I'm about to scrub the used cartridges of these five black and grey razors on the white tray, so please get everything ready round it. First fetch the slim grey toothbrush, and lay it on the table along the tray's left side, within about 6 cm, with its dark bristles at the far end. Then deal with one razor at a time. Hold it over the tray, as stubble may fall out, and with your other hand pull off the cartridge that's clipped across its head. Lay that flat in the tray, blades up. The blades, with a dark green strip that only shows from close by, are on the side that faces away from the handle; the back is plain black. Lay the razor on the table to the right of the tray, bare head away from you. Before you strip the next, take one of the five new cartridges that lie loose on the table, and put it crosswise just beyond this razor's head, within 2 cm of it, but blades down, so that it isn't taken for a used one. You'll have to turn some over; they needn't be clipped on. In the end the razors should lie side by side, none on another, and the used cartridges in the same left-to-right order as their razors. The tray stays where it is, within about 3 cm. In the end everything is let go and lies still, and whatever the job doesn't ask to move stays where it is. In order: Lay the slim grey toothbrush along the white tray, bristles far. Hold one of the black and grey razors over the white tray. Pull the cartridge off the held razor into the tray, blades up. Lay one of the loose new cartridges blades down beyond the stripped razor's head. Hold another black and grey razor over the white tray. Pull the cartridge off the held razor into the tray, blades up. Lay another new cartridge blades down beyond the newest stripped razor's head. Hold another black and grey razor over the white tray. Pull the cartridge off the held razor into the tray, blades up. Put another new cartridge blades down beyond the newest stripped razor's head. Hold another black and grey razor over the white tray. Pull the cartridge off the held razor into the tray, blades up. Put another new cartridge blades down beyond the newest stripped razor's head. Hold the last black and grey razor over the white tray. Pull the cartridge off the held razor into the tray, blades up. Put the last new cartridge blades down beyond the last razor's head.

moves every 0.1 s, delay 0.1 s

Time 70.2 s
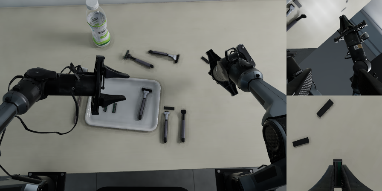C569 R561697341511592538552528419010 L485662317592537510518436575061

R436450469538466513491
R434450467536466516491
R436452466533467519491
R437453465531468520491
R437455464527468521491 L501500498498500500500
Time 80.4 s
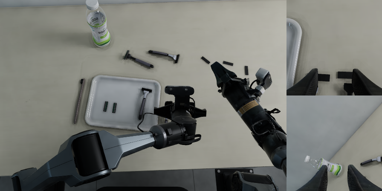C569 R548661331459519589552585505028 L524703318507582557600495495046

R453530492472496471500 L440468474483493480500
R461530494468497474500 L439468475482492478500
R468527492471496481500 L461478483488495484500
R463535488463493481500 L461478484487495483500
R455542485455490482500 L455477485485494480500
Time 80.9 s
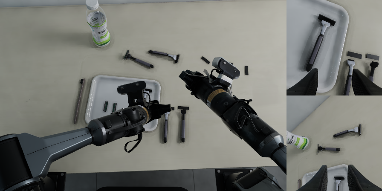C569 R532671329469562572577561481028 L500691310522589540595472510046

R450547484449489481500 L443473484481492476500
R450551482455487483500 L441474489477490471500
R450554481462486486500 L443476492474490468500
R451554483474486489500 L450481497472490465500
R453553485483486491500 L457483501472491463500
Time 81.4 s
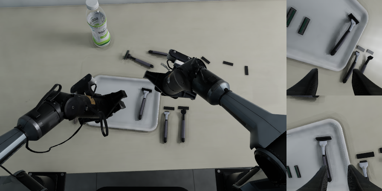C569 R512689324480596518591525467028 L474683308547586520577449538046

R463541489491489493500 L473486502479494468500
R473530493495492495500 L484489503484496475500
R485516496497495497500 L495493500491500485500
R494508499499498498500 L501495498495501491500
R498503499 L504496498499501495500
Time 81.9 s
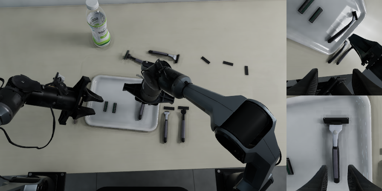C569 R500702321485599505596516476028 L462680310571571506554441560046

R499503499 L505496499500501496500
R499503499 L505497499499501497500
R498502499 L505497499499501497500
R499502499 L504497499
L503498500
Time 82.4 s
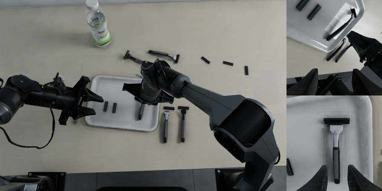C569 R499703321486599505596515476028 L463679309572569505553440560046

L502499500
hold
hold
hold
R500503500
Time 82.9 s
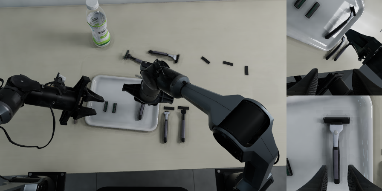C569 R499703321486599504596514476028 L463679309573568504553440560046

R499506500
R498513500
R497519499
R496523500
R496525500500500501500
R497520500
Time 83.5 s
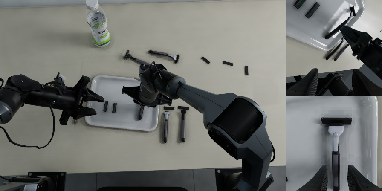C569 R499709321487599504596513476028 L463679309573568504553440560046

R497515500
R498509499
R498505499
R499503498
R499502499
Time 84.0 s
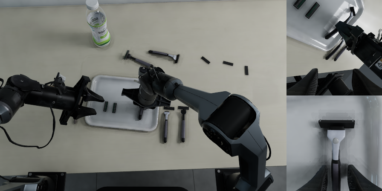C569 R498713321487599504596513476028 L463679309573568504553440560046

R499502499
R499502499
R499502499
hold
hold
hold
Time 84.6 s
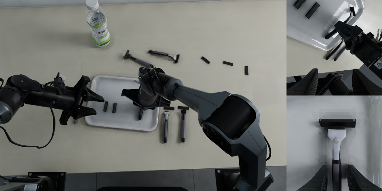C569 R498714321487599504596514476028 L463679309573568504553440560046

hold
R501500499500499500472 L500500500500500500518
R500500500500500500472 L500500500500500500518
R500500500500500500486 L500500500500500500511
R500500500500500500489
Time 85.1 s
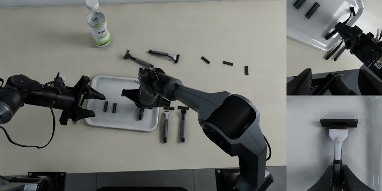C569 R498714321486599504596514477012 L463679309573568504553440560063

R500500500500500500489
R500500500500500500489
hold
R501496500
R502491499
R502483499502497502490
R501474499505494503490
R497470500514485507490
R494471502522477510490
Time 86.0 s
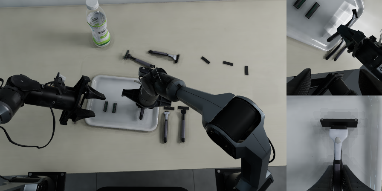C569 R498710320484599506597517481012 L463679309573568504553440560064

R490475504532468512490
R485478507538463512490
R483478508543461510490
R482477509546461508490
R482475508549463504490 L501499502
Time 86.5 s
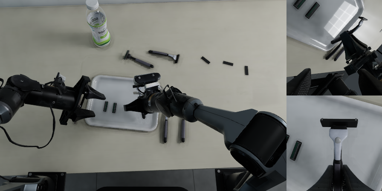C569 R496704320463587533591526534012 L463679309573568504553440560064

R482474508551465502490 L501499503
R482473508553468499490 L508498512500499502500
R482473507554470497490 L515497521499498503500
R483476505553474494490 L522500526499497503500
R485479504550477493490 L524505529499496504500
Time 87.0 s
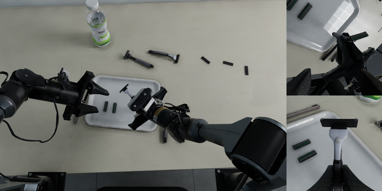C569 R490698322441556559562484577012 L467678313573568504553440560064

R488483503539484494490 L521512520499497504500
R490485502529489496490 L519515513500497503500
R493488501517494499490 L513514507
R496491501509497501490 L509510505
R497494500504498501490 L504506504
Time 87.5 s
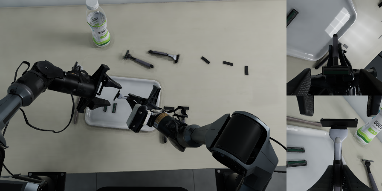C569 R486694323433535566544447573012 L475682319570571504554443562064

R497495500 L501504502
R497496499 L500503501
R497496499 L500503501
R498496500 L500503501
R498497500 L499503501
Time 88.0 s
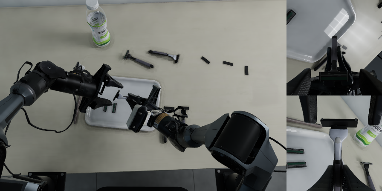C569 R486694323432533565543445572012 L476682320570571505554443562064

R499497500 L499502500
R499498500
hold
hold
hold
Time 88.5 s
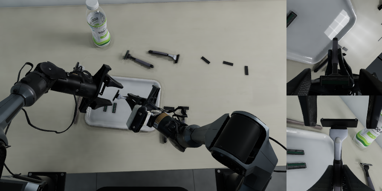C569 R486693323432533565543445572012 L475683320570571506554443562064

hold
L502500500
L503501499500500499500
L503501499
L503502498
L502501499
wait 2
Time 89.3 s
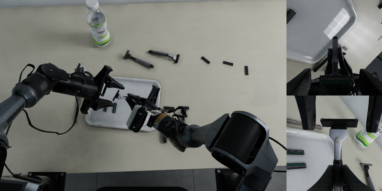C569 R486693323432533565543445572012 L476683319570571506553442562064

hold
L501500500500500499460
L501500500499500499460
L500500500499500500460
L500500500499500500463
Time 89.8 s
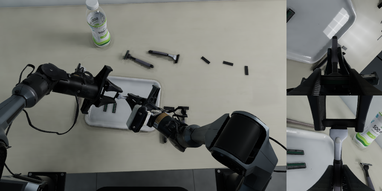C569 R486693323432533565543445572012 L477683319571570506553442562038

L500500500499500500463
L500500500500500500463
L498499501
L496499502
R504499499498501501490 L492497503501502500490
R507498498495502501490 L488495504502504500490
R523497492485507501490 L488499504509512501490
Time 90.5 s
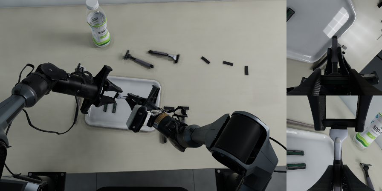C569 R485693323432532565543445572012 L476683319572570505553442562038

R540498486475512502490 L488505505517520503490
R563502480462520504490 L491514506528532506490
R579505480453529506490 L490522509536540508490
R583513477450534504490 L497523504537545507490
R581523471448535501490 L503520500536547505490
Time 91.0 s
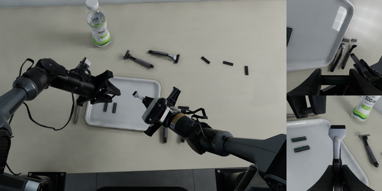C569 R503688317442552562559475577012 L474686320570572497570433524038

R576532469449536499490 L505519498536548505490
R569535468451536498490 L506520498536549505490
R562536471453536496490 L506521499536549505490
R556533474455536494490 L506521500536548505490
R548531476456534493490 L505521500536548505490
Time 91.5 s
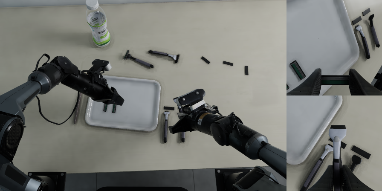C569 R531697307468587539591516539012 L477695319561578488562443447038

R544533476456533493490 L505521501537548505490
R534533478463527494490 L505522502536547505490
R525531480470521495490 L505522503535546504490
R513529485480513497490 L504524502529539504490
R506526489487508498490 L502525501524532504490
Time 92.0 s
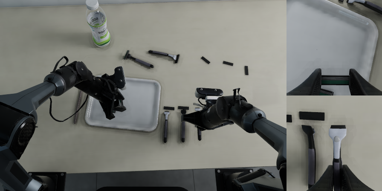C569 R545708301484599504598516495012 L480704318550586491512482402038

R502520491492504499490 L500526500515520503490
R501516494495503500490 L499525499509511502490
R501511493496502500490 L499519500504504501490
R502509491496501500490 L500513500
R503508490495501499490 L500507500
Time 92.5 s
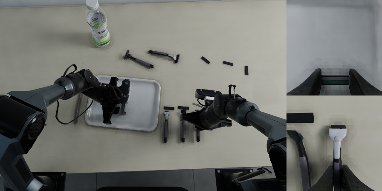C569 R545713301484599501598516490012 L480713318546589494489499401038

R503507489495501499490 L500503499
R503507489495501499490
R503507489495501499490
R503505491496501499490
R502503494497501500490
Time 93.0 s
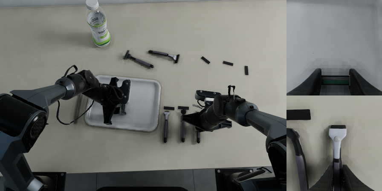C569 R546714300485599499598515489012 L480714319546589495489500401038

R501501496
R501501497
R501501498
R501501498
R501501498
R501501498
R501501498
R501501498
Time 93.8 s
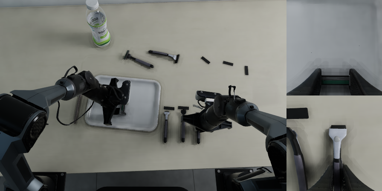C569 R546714299484599498598515488012 L480715318546589495489500401038

R500501498
R500501498
R500501498
R500501498
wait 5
R500500499499500500517 L500499500500500500514
R500500499499500500517 L500499500500500500512
R500498500500500500513 L500495500500500500510
R501495502 L500492500
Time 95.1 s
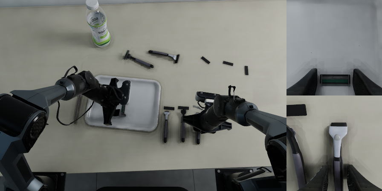C569 R546715298484599497598516487027 L480714318546589495489500401048

R502488502 L498480499500499498500
R504481503 L495469497499499497500
R505474518504503498500 L487455492498495493500
R506469534507506498500 L480447488497492489500
R508469558510512496500 L472442484496488485500
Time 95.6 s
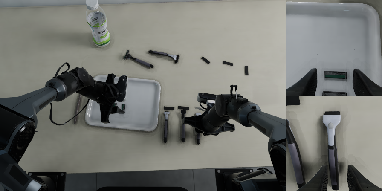C569 R547712297486599492598513485027 L479703318551586498492502400048

R510471573511516495500 L470438483495486482500
R512476583511519493500 L471441483495486481500
R513481586511521493500 L474445483496487481500
R514484587511521492500 L481459487497490485500
R515486587511522492500 L487470490497493489500
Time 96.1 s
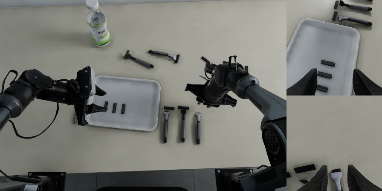C569 R551706323494600502593506463027 L467679313569572508513498401048

R515488587511522492500 L493484494498497494500
R515490586512522492500 L497492496498499496500
R514491581511520493500 L499497497498499498500
R514491576511519493500 L500498497
R511489560509514495500 L500498498
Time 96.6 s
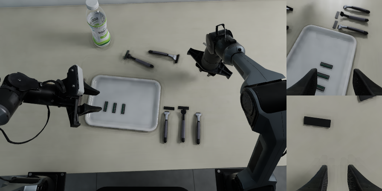C569 R557707353508599509578499438027 L464674311573568510517497402048

R509488545508510496500 L500498498
R506486528507506498500
R504485519506503499500
R503484515506501499500
R502483514506500500500
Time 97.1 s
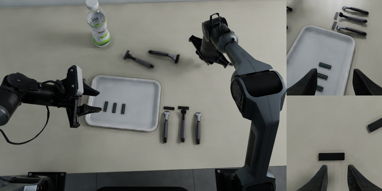C569 R559709364514599510571497429027 L464673311573567510517495402048

R501483513506500500500
R501483513507500500500
R501485511506500500500
R501488508504500500500
R500491506503500500500
